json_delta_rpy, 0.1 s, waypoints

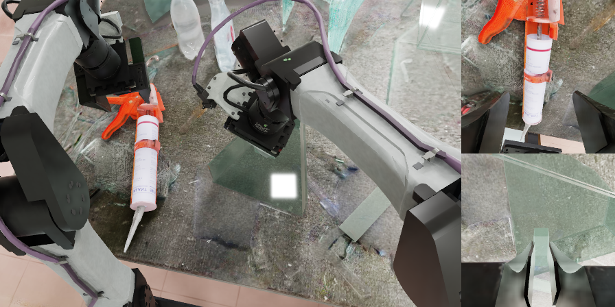R 316 63 126, 11 37 -92, 97 -25 2, 16. L 363 341 155, 32 9 -94, 35 -94 3, 75. Camera 0 3 709, 44 18 -88, 20 -97 -10

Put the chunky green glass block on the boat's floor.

{"right": {"position": {"x": 2.0, "y": 2.3, "z": -52.6}, "rotation": {"roll": 1.2, "pitch": 0.4, "yaw": 0.5}, "grip": 0.01}, "left": {"position": {"x": 0.2, "y": -0.2, "z": 0.1}, "rotation": {"roll": -0.2, "pitch": 0.6, "yaw": -0.1}, "grip": 0.87}}
